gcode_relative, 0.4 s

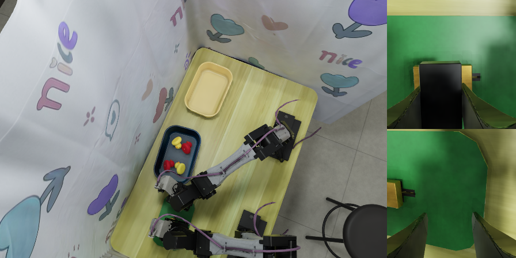R 293 197 52, 45 32 -83, 9 -94 -32, 38. L 284 299 62, 65 3 -76, 10 -99 5, 30. Camera 234 183 1348, 9 -22 -97, -93 -38 0

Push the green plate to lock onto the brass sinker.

T1 G91 G1 X-5.2 Y-17.6 Z-0.1 A-4.9 B1.4 C-1.2 S37.5
T2 G91 G1 X-2.1 Y0.0 Z0.8 A-0.4 B0.1 C-0.3 S0.0
